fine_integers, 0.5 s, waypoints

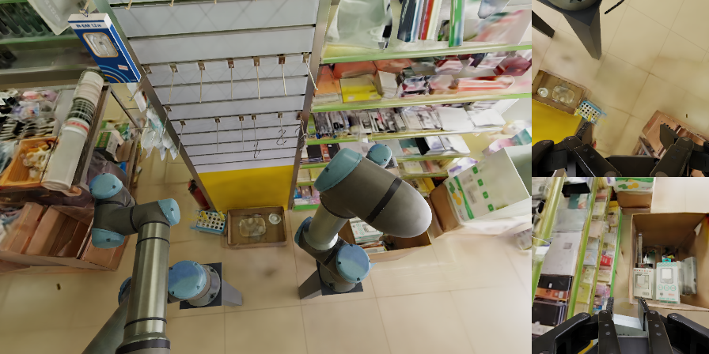R 390 -495 1210, 19 -27 -94, -98 -9 -18, 33. L 222 479 1320, -1 15 -99, -40 91 14, 87. Camera -123 9 2245, 47 -3 -88, -9 -100 -2
38976,-49517,121042,22188,-20686,5094,3344,22213,47869,131967,-6358,30506,2296,8705

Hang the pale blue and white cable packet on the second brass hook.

40765,-34931,135946,23798,-18938,6998,19,22209,47866,131993,-6356,30506,2299,8709
